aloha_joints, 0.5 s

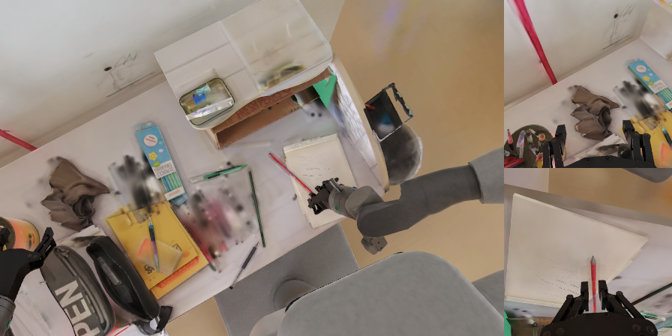R joints 37 50 -94 -121 -86 -22 59, 249 -110 31, 32 14 -94, -41 91 0, 13. L joints 29 32 -46 -112 -13 38 -59, 360 444 221, 76 -28 -59, -36 -93 -1, 72. Camera 173 77 1058, 18 -7 -98, -37 -93 0
[0.512, 0.557, -0.795, -1.948, -0.218, 0.669, -1.026, 1.00, 0.654, 0.866, -1.632, -2.104, -1.506, -0.384, 1.032, 0.18]

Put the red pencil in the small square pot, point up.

[0.512, 0.557, -0.795, -1.948, -0.218, 0.669, -1.026, 1.00, 0.637, 0.847, -1.647, -2.060, -1.536, -0.368, 1.003, 0.17]
